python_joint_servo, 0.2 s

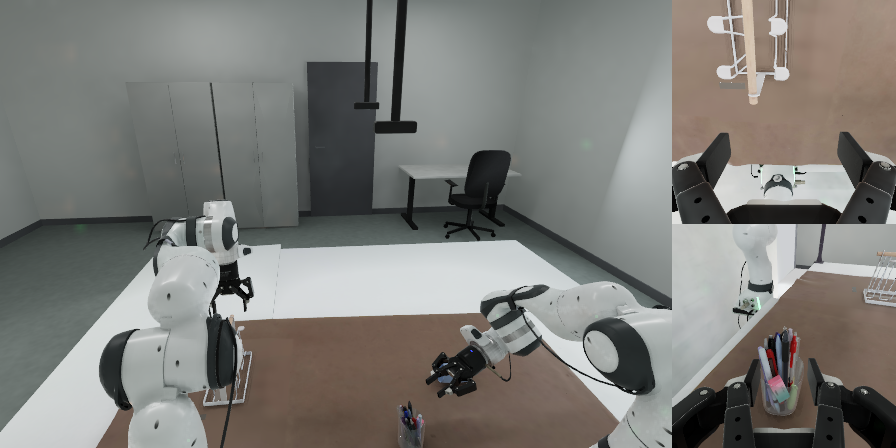R joints -11 -10 11 -145 66 92 -141, 334 -161 177, -33 88 -34, 94 35 0, 48. L joints -4 -2 3 -93 -2 84 0, 513 436 337, -15 -3 -99, 5 -100 3, 88. Camera -411 180 976, 93 -7 -36, -7 -100 0
right.servo_j([-0.190, -0.166, 0.195, -2.527, 1.148, 1.614, -2.453])
right.gripper.move(0.048)
left.servo_j([-0.063, -0.040, 0.044, -1.618, -0.041, 1.468, -0.002])
left.gripper.move(0.088)

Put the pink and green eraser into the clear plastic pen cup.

right.servo_j([-0.237, -0.199, 0.138, -2.440, 1.049, 1.499, -2.377])
right.gripper.move(0.087)
